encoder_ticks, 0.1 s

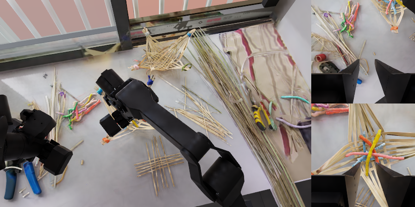R joints 33 127 112 -62 2 5, 409 29 77, 21 9 -97, 46 -89 1, 29. L joints 8 94 88 -73 10 48, 332 251 169, 20 -14 -97, -65 -76 -3, 30. Camera 149 -4 753, 39 -8 -92, -21 -98 0
2425,3494,3325,1341,2073,2111,29,2144,3116,3049,1213,2156,2591,30

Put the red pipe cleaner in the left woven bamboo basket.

2425,3427,3285,1318,2071,2112,30,2144,3116,3049,1213,2156,2591,30
